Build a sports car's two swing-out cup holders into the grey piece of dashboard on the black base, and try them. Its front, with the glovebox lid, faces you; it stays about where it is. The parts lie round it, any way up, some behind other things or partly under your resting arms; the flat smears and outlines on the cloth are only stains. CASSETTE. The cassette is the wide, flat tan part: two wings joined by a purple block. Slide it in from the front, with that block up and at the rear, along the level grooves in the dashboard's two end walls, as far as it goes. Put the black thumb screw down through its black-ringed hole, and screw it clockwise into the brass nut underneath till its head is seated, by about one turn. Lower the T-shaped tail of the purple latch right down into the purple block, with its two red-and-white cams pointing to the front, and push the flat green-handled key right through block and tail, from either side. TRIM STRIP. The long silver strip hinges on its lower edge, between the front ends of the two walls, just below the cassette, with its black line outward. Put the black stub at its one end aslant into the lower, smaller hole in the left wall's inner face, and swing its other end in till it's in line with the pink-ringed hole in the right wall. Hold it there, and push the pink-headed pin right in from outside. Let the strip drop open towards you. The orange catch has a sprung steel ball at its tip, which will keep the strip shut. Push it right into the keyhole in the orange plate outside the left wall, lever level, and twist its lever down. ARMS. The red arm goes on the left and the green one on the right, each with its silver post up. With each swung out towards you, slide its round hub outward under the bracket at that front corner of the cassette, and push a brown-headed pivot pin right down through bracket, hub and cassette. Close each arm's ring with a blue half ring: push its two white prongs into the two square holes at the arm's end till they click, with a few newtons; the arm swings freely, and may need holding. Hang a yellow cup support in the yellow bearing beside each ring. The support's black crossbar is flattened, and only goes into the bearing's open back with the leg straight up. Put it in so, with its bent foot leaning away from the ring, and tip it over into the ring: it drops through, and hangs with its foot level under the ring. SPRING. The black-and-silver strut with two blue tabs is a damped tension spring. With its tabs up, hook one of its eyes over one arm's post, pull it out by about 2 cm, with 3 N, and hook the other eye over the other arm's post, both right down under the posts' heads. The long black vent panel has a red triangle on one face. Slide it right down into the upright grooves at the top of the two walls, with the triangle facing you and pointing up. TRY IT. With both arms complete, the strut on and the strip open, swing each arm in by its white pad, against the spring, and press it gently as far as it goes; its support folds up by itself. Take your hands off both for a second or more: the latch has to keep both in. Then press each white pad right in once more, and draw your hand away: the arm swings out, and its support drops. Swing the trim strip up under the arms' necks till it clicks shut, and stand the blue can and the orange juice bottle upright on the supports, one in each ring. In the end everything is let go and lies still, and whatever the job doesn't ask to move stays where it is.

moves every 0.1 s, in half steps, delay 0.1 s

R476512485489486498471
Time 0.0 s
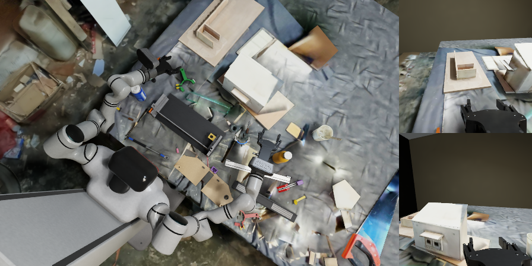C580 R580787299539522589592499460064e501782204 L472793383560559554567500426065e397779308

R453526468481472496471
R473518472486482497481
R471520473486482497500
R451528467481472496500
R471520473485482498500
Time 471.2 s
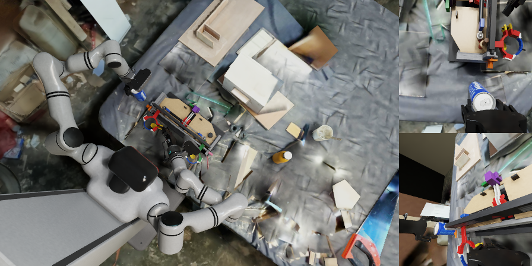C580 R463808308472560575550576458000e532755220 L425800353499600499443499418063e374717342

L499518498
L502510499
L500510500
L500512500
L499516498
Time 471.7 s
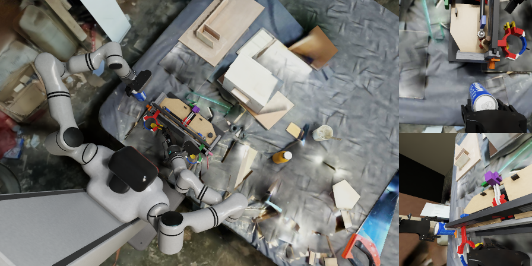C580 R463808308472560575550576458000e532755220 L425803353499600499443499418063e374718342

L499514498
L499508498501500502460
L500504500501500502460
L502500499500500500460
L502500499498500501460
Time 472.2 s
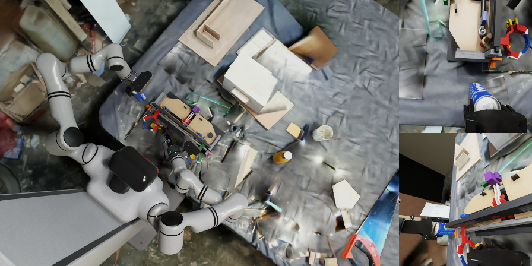C580 R463808308472560575550576458000e532755220 L425805353499600500443499418053e375720343

L502500499498500501460
hold
hold
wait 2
R493478507508488509500 L501478497
R486454511517478520500 L502456496
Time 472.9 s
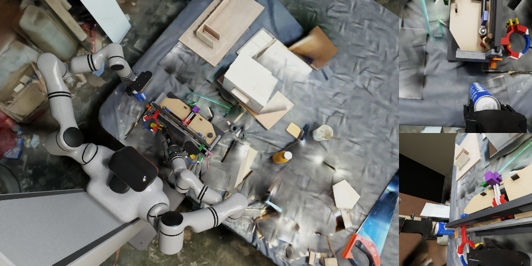C580 R462807308469558575550577461000e532754220 L425805353498600499443498418053e375719343

R498456511516480518500 L510438489
R498464508511482514500 L515434479503502498490
R496466509511484514500 L515432471
R498478508508490509500 L509458485
R497480507506490510500 L511458484
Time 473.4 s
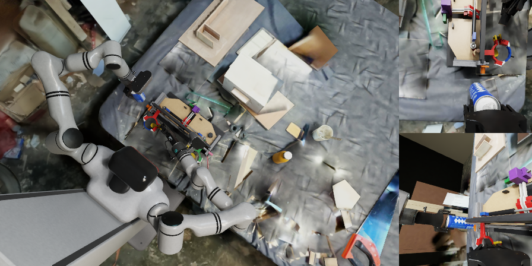C580 R459797310449543574543588479000e537746214 L427791348499600499442499419053e377712342

R494470509510486512500 L513444475
R495464510511486514500 L518432469
R497476507508490509500 L513454482
R500478504507490507500 L511456481501502497490
R502472503507488507500 L513444473
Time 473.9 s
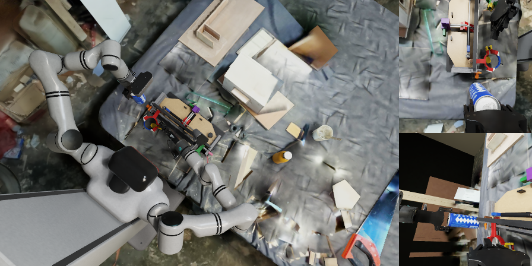C580 R457790311437532571536593490000e538744213 L430779342499600499441499419053e380706341

R503468505508488509500 L519434467502502499490
R502480503506492506500 L511458481
R526488488498496494500 L517472470
R548488474495496484500 L522472453502502499490
R541492483497496488500 L521478458499506498490
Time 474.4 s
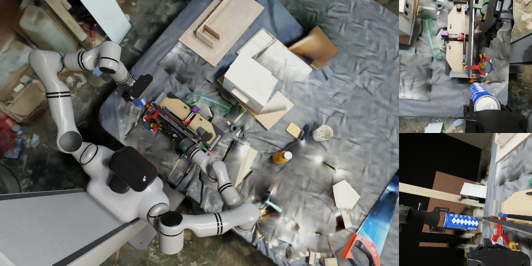C580 R461785310431529566535593496000e540737214 L434768334499600500441499419053e384700340

R542498480495500484500 L520502464
R554502470490502478500 L520522457502502499490
R565500468490502473500 L523526447
R564500471491502475500 L524532449
R561500468491500475500 L526540448500504500490
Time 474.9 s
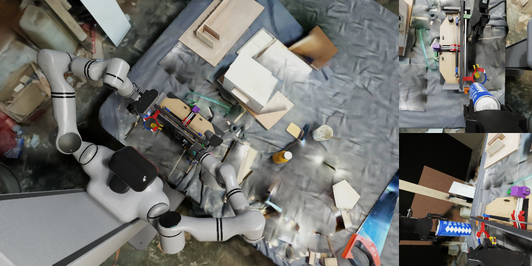C580 R473785302437545563551585489000e542719210 L439771322499600500439500421053e391700340

R559500467489500476500 L526544448
R540496481495500484500e491460482 L518528465e522488493
R542498480495500482500e490464478 L509508487e502476492
R555504467492500477500 L504496502
R562500467491502475500 L501496502
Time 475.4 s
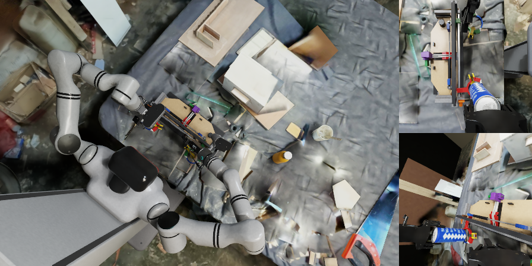C580 R486786294447561559565574482000e539704205 L442778313499600500438499422053e398700339

R562498467491502475500 L500498500
R561498466490500473500 Le493480493
R561496468490500473500e479466475 Le492476491
R561494468491498475500e482476471 L504496502
R564502463492498472500 L504498502
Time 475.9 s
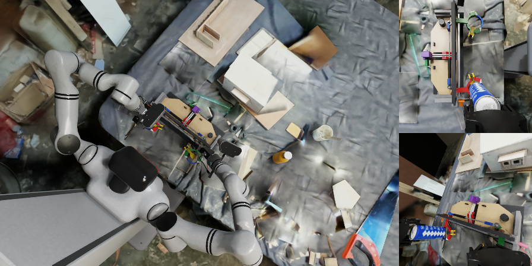C580 R502786285463577553579556474000e533691200 L442778313499600500438499422053e397697338

R559502469491502475500
R535496485495500484500 Le493482493
R527496487497498488500e496502483 Le492478491
R530498483495500489500e500506481 L503494501
R532504480495500489500 L503496501
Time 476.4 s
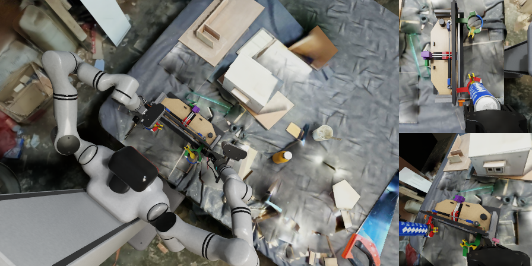C580 R513787279477585548587540471000e530687196 L442778314499600500438499422053e396694337

R525502487496500490500
R519498493497500492500
R515498493498500494500 Le494482490
R513500494498500494500e504510488 Le494478490
R513500494498500494500e506512487 L503496501
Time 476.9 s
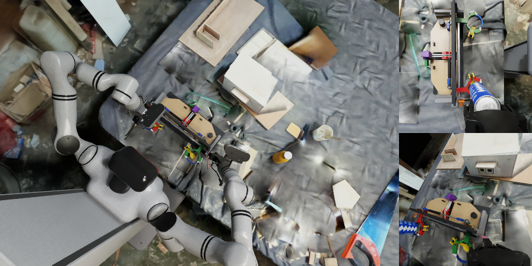C580 R519787276483588545589533469000e529686194 L442778314499600500438499422053e396693336

R514504489497500495500 L503498501
R508502490 L502498499
R504498500
Le497490495
Le497490495
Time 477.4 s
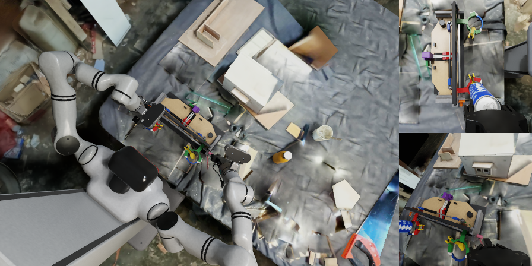C580 R521787274486589543590530469000e529687193 L443778313499600500438500422053e396691335

hold
hold
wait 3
L498512501499502498490
L495522503
L494518506
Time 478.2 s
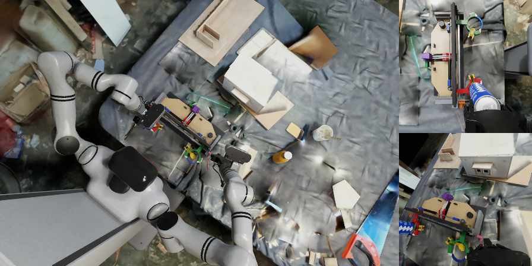C580 R521787274486589544590530469000e529687193 L443779313500600500437500422053e395690335

L498514504
L500516500
L497512499e498490494
L500512500e500486493
L503510501
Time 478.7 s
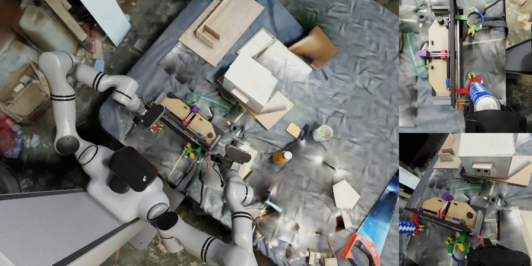C580 R521787274486589544590530469000e529687193 L442783314500600500437500422053e395691335

L500508500
L500510500
L500514500
L498512501
L498506501e498490494
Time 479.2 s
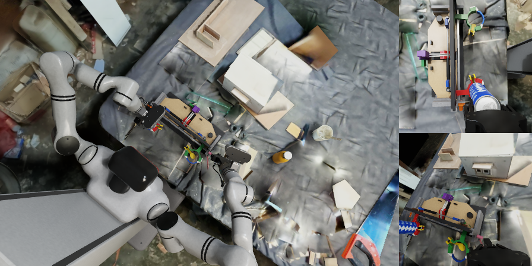C580 R521787274486589544590530469000e529687193 L442785314500600500437500422053e396691335

Le498488494
hold
hold
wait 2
L500510500
L500522500
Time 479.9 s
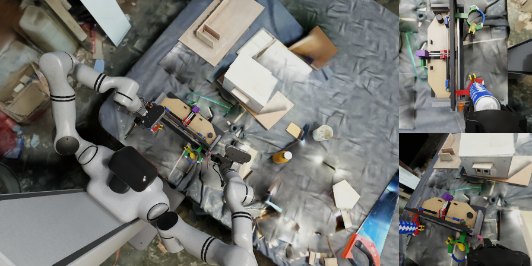C580 R521787274486589544590530469000e529687193 L442786314500600500437500422053e396690335

L498526501
L497522499
L500518500
L500512500
L500512500e501490494
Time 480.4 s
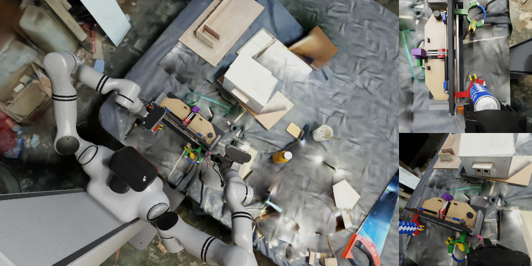C580 R521787274486589544590530469000e529687193 L442791314500600500437500422053e397691335

L500514500e503490493
L502512499
L502514499
L500510500
L500506500
